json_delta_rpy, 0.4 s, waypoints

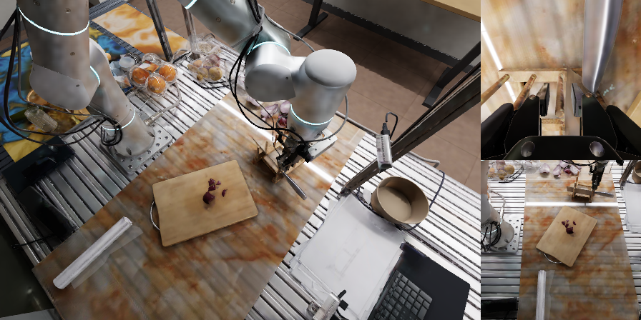R 554 286 79, 0 0 -100, -21 -98 0, 28. Camera 658 -83 790, -31 34 -89, 75 67 0

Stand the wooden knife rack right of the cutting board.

{"arm": {"position": {"x": -1.8, "y": 0.9, "z": -1.2}, "rotation": {"roll": 0.0, "pitch": 0.1, "yaw": 0.1}, "grip": 0.00}}
